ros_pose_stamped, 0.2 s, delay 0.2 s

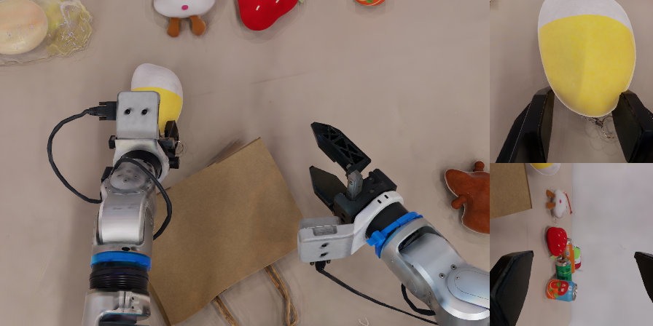R 372 -96 169, 86 45 -23, 24 2 97, 79. L 492 85 50, 77 -17 -61, -20 -98 2, 39. Camera 141 23 817, 34 -6 -94, -17 -99 0
right_pose: {position: {x: 0.3715, y: -0.0963, z: 0.1694}, orientation: {x: 0.439, y: 0.649, z: 0.546, w: 0.297}}
right_gripper: {position: 0.0787}
left_pose: {position: {x: 0.4920, y: 0.0852, z: 0.0504}, orientation: {x: 0.893, y: -0.086, z: 0.438, w: 0.052}}
left_gripper: {position: 0.0388}

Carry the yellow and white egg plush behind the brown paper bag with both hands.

right_gripper: {position: 0.0790}
left_pose: {position: {x: 0.4924, y: 0.0844, z: 0.0485}, orientation: {x: 0.894, y: -0.083, z: 0.437, w: 0.055}}
left_gripper: {position: 0.0122}
